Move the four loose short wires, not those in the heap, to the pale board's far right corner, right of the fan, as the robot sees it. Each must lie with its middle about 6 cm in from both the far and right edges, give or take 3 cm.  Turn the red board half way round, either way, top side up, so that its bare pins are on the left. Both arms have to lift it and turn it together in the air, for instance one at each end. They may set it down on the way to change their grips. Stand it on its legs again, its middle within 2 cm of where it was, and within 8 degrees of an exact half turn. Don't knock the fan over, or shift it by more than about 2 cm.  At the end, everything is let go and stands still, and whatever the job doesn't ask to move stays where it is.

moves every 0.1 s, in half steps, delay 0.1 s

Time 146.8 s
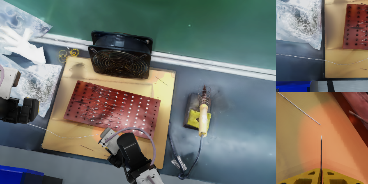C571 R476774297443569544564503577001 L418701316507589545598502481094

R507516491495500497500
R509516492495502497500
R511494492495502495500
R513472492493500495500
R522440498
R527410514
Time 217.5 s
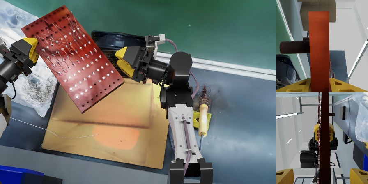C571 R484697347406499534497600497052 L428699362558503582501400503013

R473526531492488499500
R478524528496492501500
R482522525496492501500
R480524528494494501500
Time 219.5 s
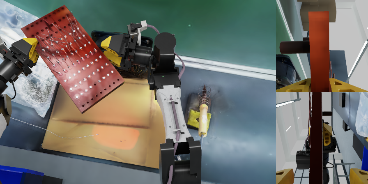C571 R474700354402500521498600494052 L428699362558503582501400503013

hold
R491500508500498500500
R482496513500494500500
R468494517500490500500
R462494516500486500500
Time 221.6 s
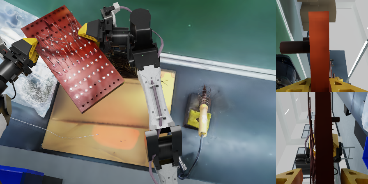C571 R458698363400499504499600493028 L428699362558503582501400503013

R500504500500500500488
R500500498500500500495
R500500498498500500495
R500500500498500500495
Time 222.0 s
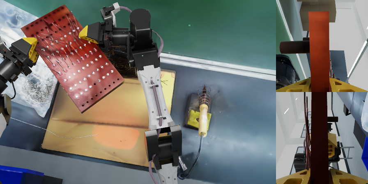C571 R458699363400499504499600494013 L428699362558503582501400503013

R517502503498504500507 L516504514500512502490
R534502507498510500500 L533504529500522502490
R554502509498518500500 L556502544500534500490
R567486501500518500500 L572488547504540499490
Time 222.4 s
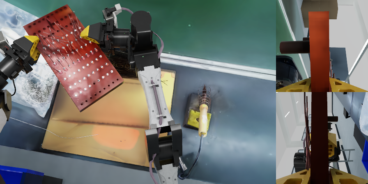C571 R459702365400499508499600492014 L429702366562505579502400505013

R564472496504514499500 L568474533506534499490
R565468491504512499500 L572470531506534499490
R565474491504514499500 L575474534506538499490
R558480493502512500500 L566480530506534499490
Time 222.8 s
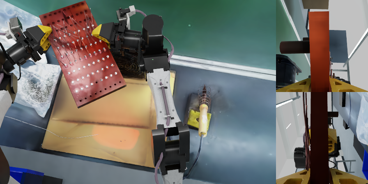C571 R468702367402500519498600493013 L438701374575504566502400504013

R560484492500514500500 L572486529504534499490
R562486492500514500500 L576486530502536500490
R557484491500512500500 L569484525502534500490
R560484492500514500500 L575484524502534500490
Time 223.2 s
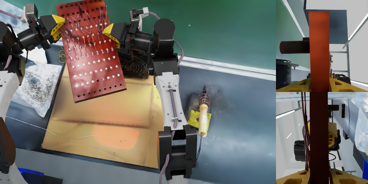C571 R476702369404500528498600494013 L448701381586503551502400503013

R561484490500514500500 L579486526502536500490
R551486490500512500500 L568486519502532500490
R551488490498512500500 L568488517502530500490
R547488488498510500500 L563488514500528500490
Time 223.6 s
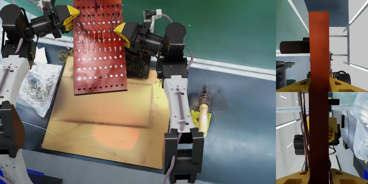C571 R484701370407499537497600495013 L459701387593502536502400502013

R540486487498508500500 L556488509500526500490
R539488488498508500500 L552490506502522500490
R532488487498506500500 L545490503502520498490
R530488485498504500500 L543492501500518498490
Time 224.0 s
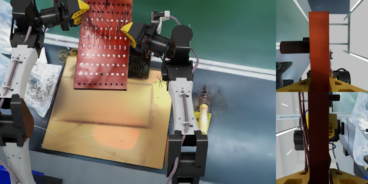C571 R489701371410499543497600496013 L466701391597502525502400501013

R528488483498504500500 L538492498498516500490
R524488484 L532492495498512500490
R522488484 L529490493500510500490
R522488484496502501500 L529490493498510500490
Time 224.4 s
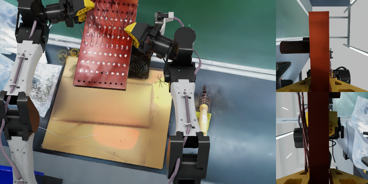C571 R491701371411499546497600496013 L469701392598501519501400500013

R524490484 L532494495498512500490
R524490486496502501500 L534494497498512500490
R522492486 L530496495498512500490
R518494485496500501490 L525496492498508500490
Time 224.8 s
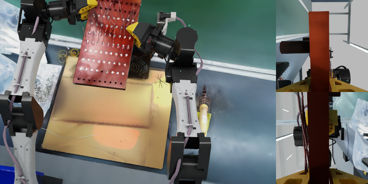C571 R492700371412499548497600496013 L472700393599501515501400500013

R516492483 L518496489498506500490
R514490484 L516494487
R514490484 L516494489
R514490484 L516494489
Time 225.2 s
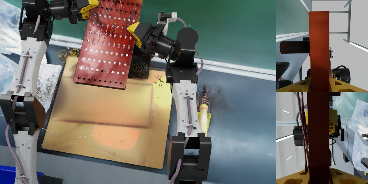C571 R493701371413499548497600496013 L472701394599502514501400501013

R512490486 L515494490
R506494489 L509496492
R503496491 L503498493
R499496492 L501498494
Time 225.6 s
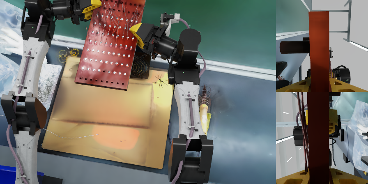C571 R495700370413500549497600495013 L474700393599502513502400502013

R497496492 L499498496
R497496492 L499498496
R497496492 L499498496
R497496494 L497498496
R497496494 L497498496
R497496494 L499498496
R497496494 L499498496
R497496494 L499498496
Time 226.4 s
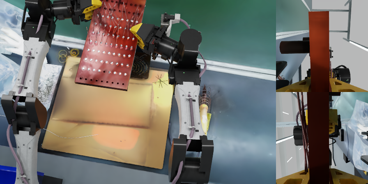C571 R495700370413500549497600494013 L475700393599502513502400502013

R497496496 L499498496
R497496496
R498496498
R498496498
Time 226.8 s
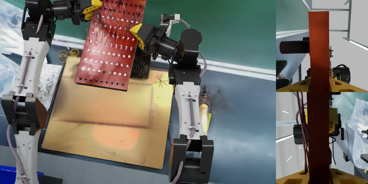C571 R495700369412500548497600494013 L475700392599502512502400502013

R498496498
R498494500
R498494500 L500496500
R498494500 L500496502
